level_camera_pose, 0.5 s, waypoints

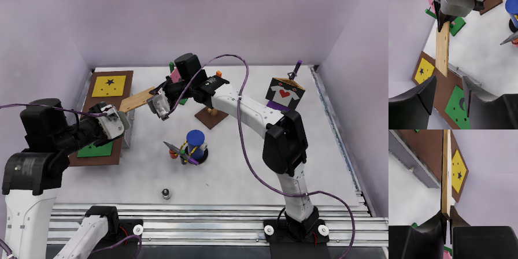R -160 589 530, -92 39 7, -34 -87 37, 5. L -226 503 365, 55 39 74, 44 62 -65, 39. Camera 827, -2 84 54, 100 3 0
R460647383408539507466413537005 L444626341555539574544562435039

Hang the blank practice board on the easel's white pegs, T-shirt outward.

R482635361404527489472426562000 L451630343561536570529573438038
